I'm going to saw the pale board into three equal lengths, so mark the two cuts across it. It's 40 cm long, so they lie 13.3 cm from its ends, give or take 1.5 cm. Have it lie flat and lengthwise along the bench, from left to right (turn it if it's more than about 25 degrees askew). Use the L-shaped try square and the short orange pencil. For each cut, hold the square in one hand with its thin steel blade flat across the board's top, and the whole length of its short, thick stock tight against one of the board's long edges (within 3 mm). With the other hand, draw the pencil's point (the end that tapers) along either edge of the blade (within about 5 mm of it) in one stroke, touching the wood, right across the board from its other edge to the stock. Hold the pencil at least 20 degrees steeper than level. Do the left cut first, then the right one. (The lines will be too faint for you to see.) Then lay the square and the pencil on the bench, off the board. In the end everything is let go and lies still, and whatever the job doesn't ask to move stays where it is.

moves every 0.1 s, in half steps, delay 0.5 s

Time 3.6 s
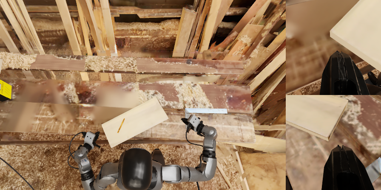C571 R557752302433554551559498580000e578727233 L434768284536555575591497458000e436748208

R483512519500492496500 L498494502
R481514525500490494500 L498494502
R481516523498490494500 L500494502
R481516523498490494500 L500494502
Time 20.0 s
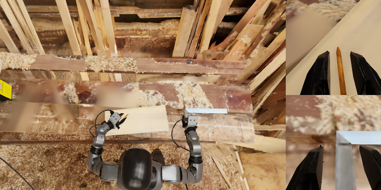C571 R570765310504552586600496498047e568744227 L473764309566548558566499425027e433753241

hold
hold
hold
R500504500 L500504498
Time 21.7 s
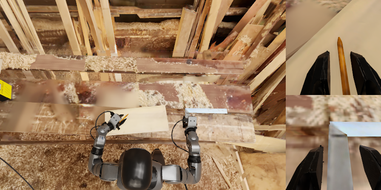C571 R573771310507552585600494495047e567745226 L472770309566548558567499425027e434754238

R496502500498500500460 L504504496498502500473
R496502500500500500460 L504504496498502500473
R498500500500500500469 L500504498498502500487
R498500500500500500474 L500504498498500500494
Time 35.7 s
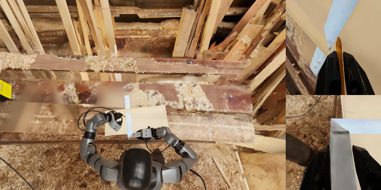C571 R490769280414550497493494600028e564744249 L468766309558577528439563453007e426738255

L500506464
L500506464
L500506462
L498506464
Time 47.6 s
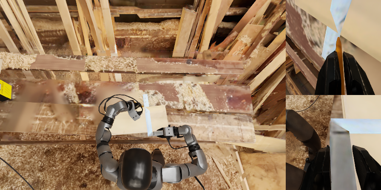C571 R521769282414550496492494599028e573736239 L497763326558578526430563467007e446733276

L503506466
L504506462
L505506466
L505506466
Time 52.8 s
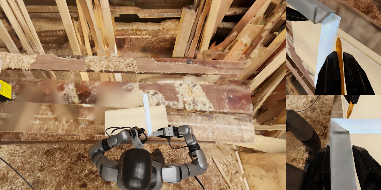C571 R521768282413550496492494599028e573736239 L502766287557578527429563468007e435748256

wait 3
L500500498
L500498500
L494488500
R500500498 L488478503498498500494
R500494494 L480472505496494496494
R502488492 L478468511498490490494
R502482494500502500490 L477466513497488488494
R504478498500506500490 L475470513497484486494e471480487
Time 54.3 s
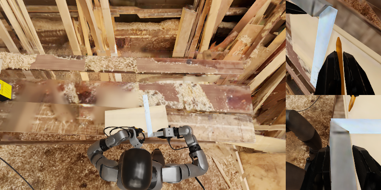C571 R522767281414550496492494599028e574735238 L498764286556579525430561462007e433746255

R521484515500518500490 L477478519499482484494
R527486517500522500490 L471480519497480484494
R525486517502520500490 L475480519499484486494
R525488519502520500490 L475482519497484486494
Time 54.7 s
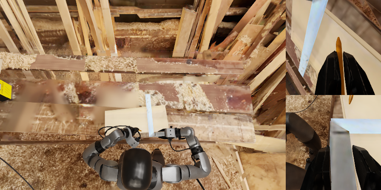C571 R523764280414551500496494600028e576732236 L493762287559576526439563452007e428744251

R527492521502522500490 L475482519497482486494
R531494521500524500490 L471482519497480486494
R531494521500524500490 L471482519497480486494
R533494523500524498490 L471482519497480486494
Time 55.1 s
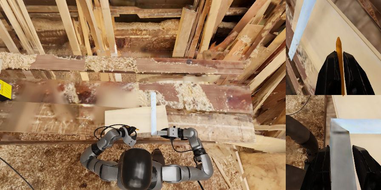C571 R527762282414551508507495600028e577729233 L489760288562573529449565444007e426744246

R533496525502526498490 L471482519497482486494
R535500524502526498490 L469484519497482486494
R535500522502524500490 L469484519497482486494e501506480
R535502522500524500490 L471484519497480486494e503508482
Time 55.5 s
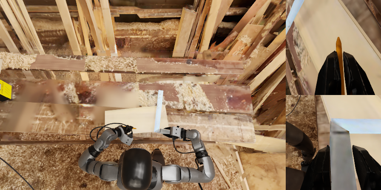C571 R531761285416551519519495598028e578727230 L485760289564570531460565436007e424743242

R535504522500526500490 L471484519497480486494
R535506520500526498490 L469488517497480488494
R535506520502526498490 L469488517497480488494
R535508520502524498490 L471486517497482486494
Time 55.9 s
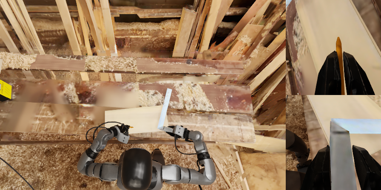C571 R536761288420551530532495594028e578726228 L480759291566567535472564429007e424743238

R535510522502524500490 L471486517497482486494
R535512520500524500490 L471488517497482486494
R535514518500524500490 L471488515497482488494
R527512515500518498490 L477488515500486490494
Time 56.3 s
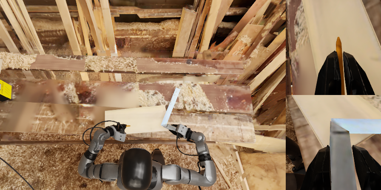C571 R542762291425552541545495589028e578726226 L475759292566564539484562424007e424745234

R527514513500516498490 L475488515498484490494
R527520513500518498490 L473490515497482488494
R529524515500520498490 L469492515495480486494
R527526513500518498490 L469490515495480486494
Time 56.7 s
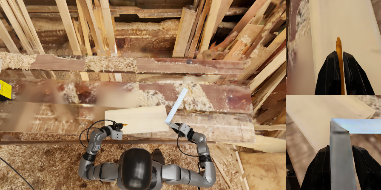C571 R547763294431552551557494582028e578727225 L470759294567562542496559420007e424745232

R523524511500514496490 L465492516495480486494
R518524507500510496490 L463492516495478484494
R514522507500506496490 L461494516493478484494
R512516505 L469492515495482488494
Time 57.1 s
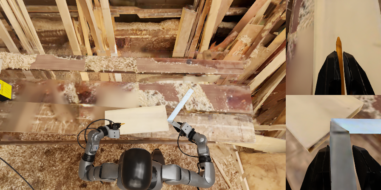C571 R550766296436551558565495576028e577728225 L467759295567559545506556417007e425746230

R510512504 L469494513495482488494
R506508500 L467494513495480488494
R504508500 L463496516493478486494
R502506500 L469494513495482488494
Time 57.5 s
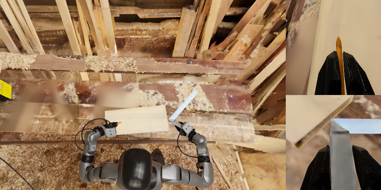C571 R553770298441552562570495571028e576730224 L461760296566556550520550416007e426746228

R502504500 L469496513495480488494
L465496514495480486494
L461496516495478486494
L467496513497480488494
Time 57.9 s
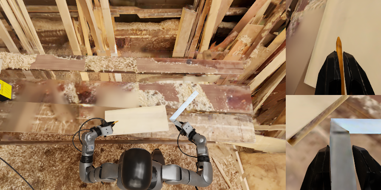C571 R554772298442552563571495570028e576732225 L457760298565555553532544416007e426747227

L467496513497480488494
L465498516495480488494
L461498516493478486494
L467496515495480488494
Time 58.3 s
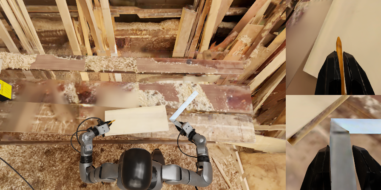C571 R554772298442552563571495570028e575732225 L452762299563553557543537418007e427748227

L467496515497480488494
L465498516497480488494
L461500516495478488494
L465498514497480488494
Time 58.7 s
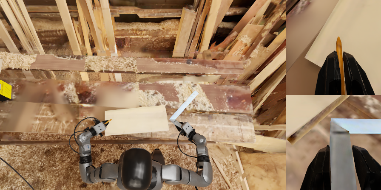C571 R554772298443553563571494570028e575732225 L447763300561552560554529421007e427748226

L465500514497480488494
L467500515497482488494
L467500515498482490494
L469500513498482492494
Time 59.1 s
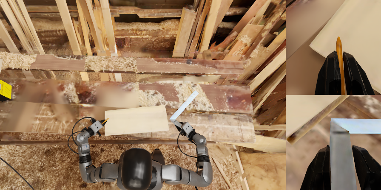C571 R555772298443553563571494570028e575732225 L442765302558551564564520426007e428749227

L470498511498484492494
L474498511500486492494
L476498511502488494494
L478498511502488496494
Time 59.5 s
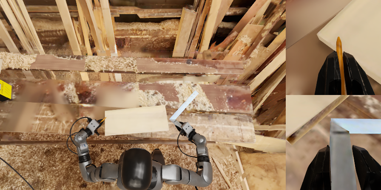C571 R555772298443553563571494570028e575732225 L438768303555550567572512432007e428749228

L478496511502490496494
L480494511502490498494
L480494511502490498494
L482494511502492498494
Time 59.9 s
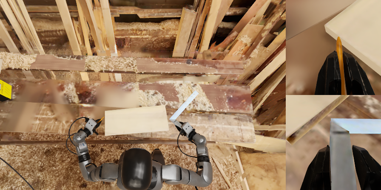C571 R555772298443553563571494570028e575732225 L434770304553550569577506437007e428750229

L482494511502492498494
L486492509504494498494
L488492509504494500494
L488492509504494500494
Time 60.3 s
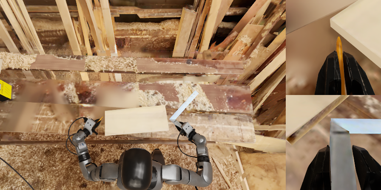C571 R555772298443553563571494570028e575732225 L432772304551550570580502440007e429750229

L488492509504494500494
L488494509504496500494
L488496509504496500494
L488496509504496500494
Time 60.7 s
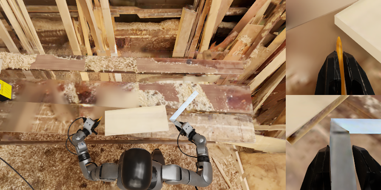C571 R555772298443553563571494570028e575732225 L431773304550550571582500442007e429750230

L488496509504496500494
L490496508
L492500506
L492498504
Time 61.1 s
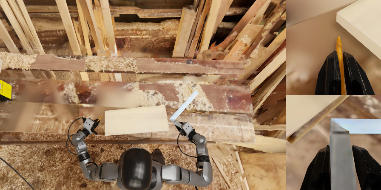C571 R555772298443553563571494570028e575732225 L430774305549550571583499444007e429750230

L492498504
L492498502
L492498502
L492498502
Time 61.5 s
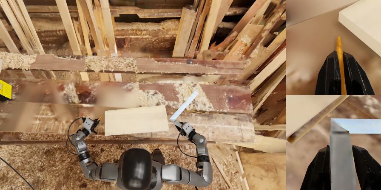C571 R555772298443553563571494570028e575732225 L430775305550549572583498444007e429751230

L492498502
L492498502
L492498502
L494498502
L496498500
hold
R500500500500502500520 L498498500500500502518
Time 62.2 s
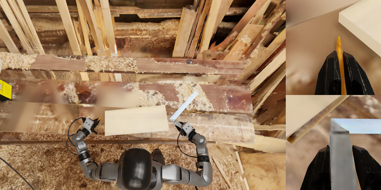C571 R555772298443553563571494570028e575732225 L430775305550548572583499444007e430751231

R500500500500502500520 L500498500500500502518
R500502500500502500516 L500498500500500500513
R500508496
R500508494
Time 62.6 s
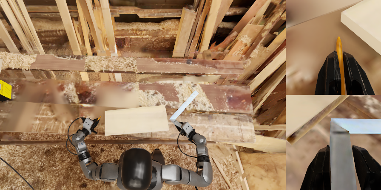C571 R555772298443553563571494570028e575732225 L429775306549548573584499445007e430751231

R500508494
R500504496
R500498500 L502494500
R500494500 L500490500
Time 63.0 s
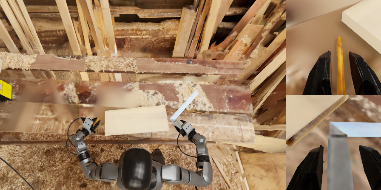C571 R555771299443551564571492570046e575732225 L429775306548549573584499446023e429751230

R500482500 L502478502
R502472500 L502468502
R502468502 L504466502
R500466502 L504464502
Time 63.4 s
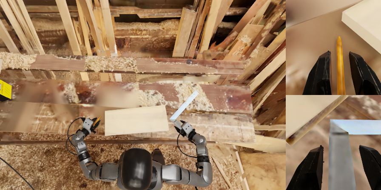C571 R555772298443552564572493569046e576732225 L429775306548549573584499446023e429751230

R502464502 L504462502
R502464502 L504462502
R500466504 L504466500
R500470504 L504470500
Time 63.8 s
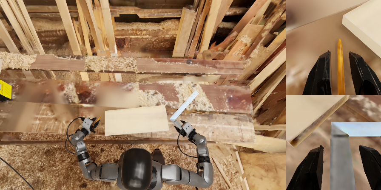C571 R554770298443553563572494569046e576730224 L428772306547550573584499446023e428750230

R502480504 L502480500
R502490502 L502488502
R502496502 L502492502
R502496502 L502494502
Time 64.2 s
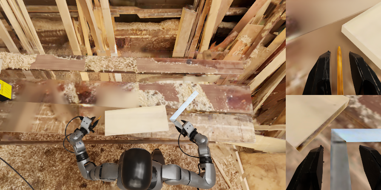C571 R554764298443553563572494569046e577727223 L429767306547550573584499446023e427748230

R504496502 L504494502
R504496502 L504494502
R502496502 L502494502
L502496502
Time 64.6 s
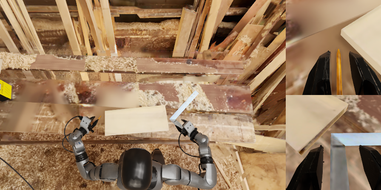C571 R554762298443552563572494569046e578725223 L428764306547550573584499446023e426747230

hold
hold
hold
hold
hold
